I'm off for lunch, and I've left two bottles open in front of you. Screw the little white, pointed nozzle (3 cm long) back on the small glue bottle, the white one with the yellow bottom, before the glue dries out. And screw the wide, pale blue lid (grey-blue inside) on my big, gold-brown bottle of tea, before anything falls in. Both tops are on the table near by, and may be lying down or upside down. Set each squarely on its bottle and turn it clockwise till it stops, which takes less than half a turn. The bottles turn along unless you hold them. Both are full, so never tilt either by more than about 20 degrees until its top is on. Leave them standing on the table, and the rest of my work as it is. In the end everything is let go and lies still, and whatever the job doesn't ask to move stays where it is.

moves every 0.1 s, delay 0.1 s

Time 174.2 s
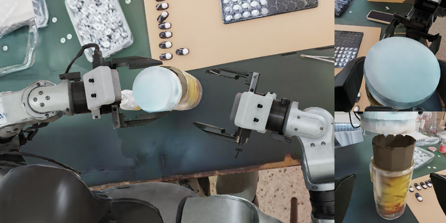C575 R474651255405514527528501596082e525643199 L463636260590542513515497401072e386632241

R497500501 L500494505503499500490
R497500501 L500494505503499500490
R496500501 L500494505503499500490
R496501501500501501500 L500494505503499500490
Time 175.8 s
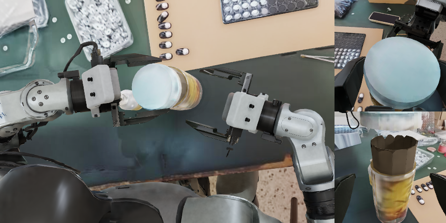C575 R471651256405513530530502595082e524644199 L463635261590542514516499401072e386631242

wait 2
R499502500 L498503502
R497505500500502500500 L497507504
R496508500 L497510506
R496509500500502500500 L497510506
R497506500 L498508503
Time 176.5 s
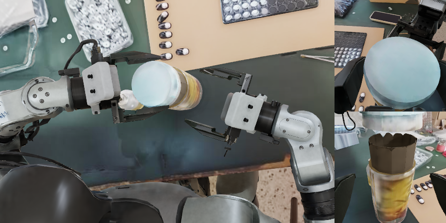C575 R470653256406512532533503595082e523645198 L462637262590542514516499401072e386633241

R497507501500502500500 L498507501
R497507501500502499500 L499507500
R496509500500503499500 L500508500
R496509500 L500507499
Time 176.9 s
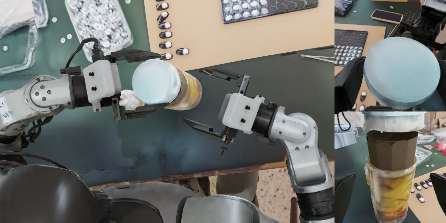C575 R470655256407512535535503594082e522646197 L462639263590541515517499401072e385634240

R496506499500501500500 L500505499
R497505499500501500500 L500504498
R497506500500502500500 L500504499
R497506500 L500504499
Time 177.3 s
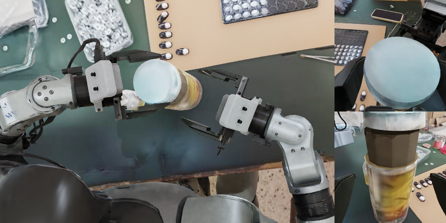C575 R469657256408512537537503593082e521647197 L462640263590541515517500401072e385635240

R497506500500501499500 L500505499
R497506500500501499500 L500505499
R497505500500502500500 L500505498
R497504499 L500505499
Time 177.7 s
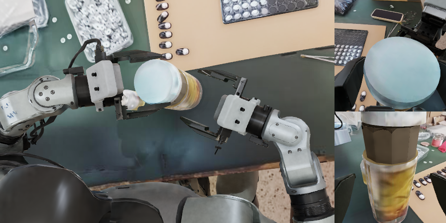C575 R468658257409513539540503592082e520648196 L462641264590541515517500401072e385636239

R497504499 L500506498
R497505499500501499500 L499506499
R497506499 L499507499
R497505499 L499507500
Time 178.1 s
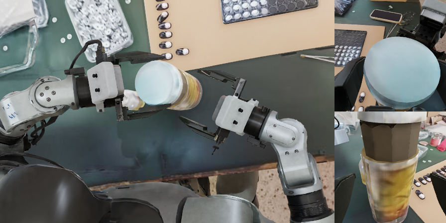C575 R467660257410513541542503591082e519649195 L462641263590540514516500401072e385636239

R496504499501501500500 L499508500
R497505500 L499507500
R496505499 L500507500
R497505499500500500500 L500506500
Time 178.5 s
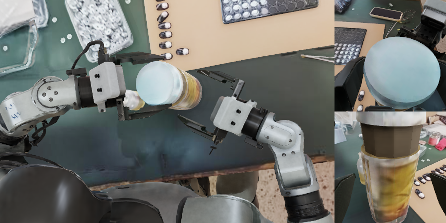C575 R467661257410513543543503590082e518650195 L462643263590541514516499401072e385637239

R497503499 L500504500
R498502499 L500502499
R498501498
R498501499
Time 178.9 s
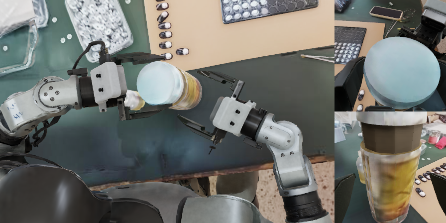C575 R466662257411513543544503590082e517650195 L462644263590541514516499401072e385637239

R498501499
R498501499
R499501498
R498501498
R498500498
R498500499
R498500499
R498500499
R498501498
R494501500500503500500 L500506500
R491501501500506500500 L500510500
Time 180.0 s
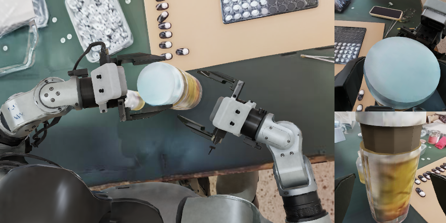C575 R466662257411513544545503589082e517650194 L462644263590541514516499401072e385638238

R491500501500506500500 L500510501
R491501500500506499500 L500510500
R490501501500507499500 L500511500
R490501501500506500500 L500511500
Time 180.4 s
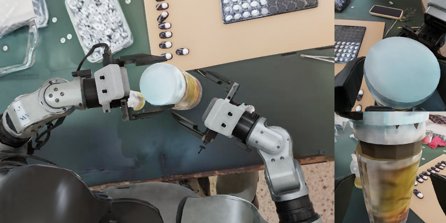C575 R463662258415513552552502585082e515651193 L462647263590541515517499401072e385640237

R490501502500506500500 L500510499
R491502502500506500500 L500509499
R490501501499506500500 L500508498
R492501500499504500500 L500506498
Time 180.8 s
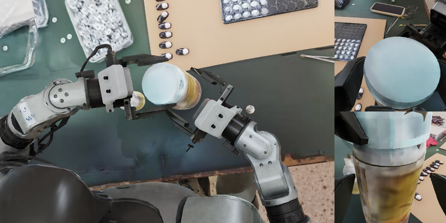C575 R461662260420512559560502580082e512652191 L462650263590541516517500402072e384641236

R492501500500503500500 L500504498
R493501501500504500500 L499504499
R493501501500504500500 L499504499
R493500500500504500500 L499504499
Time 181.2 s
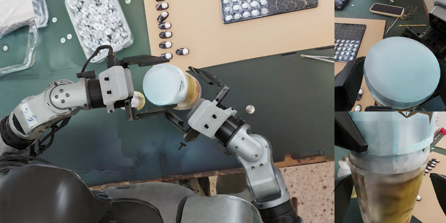C575 R459663261424513564564503576082e510653190 L462650263590540515517500401072e384642236

R493500500500503500500 L499504499
R493500501500503500500 L499504499
R494500501500503500500 L499504499
R494500501500504500500 L499504499
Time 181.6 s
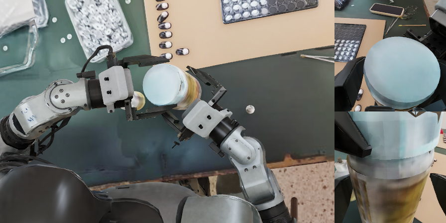C575 R458663262427513567568503573082e508654190 L462650263590540515517500401072e384642236

R494499502500504500500 L499503499
R493499502500504500500e499502502 L499503499
R494499502500503500500e500501502 L499503499
R496499500 L500503499
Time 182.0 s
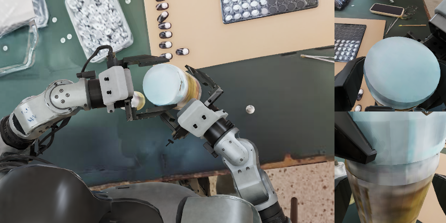C575 R456663263431514571572503569082e507655189 L462650263590540515517501401072e384642235

R497499499 L500503499
R497499499501500501460 L499503499
R497498499501500501460 L500503499
R500498501501501500460 L500503499
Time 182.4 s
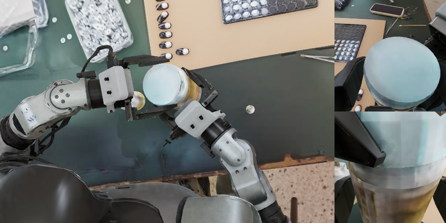C575 R455664262431514571572503570074e507655190 L462650263590540515517501401072e384642235

R499498501501501500460 L499503499
R499498501501501500460 L499503499
R499498501501493500490 L500503499499506501490
R498498500501485500490 L500503498499512501490
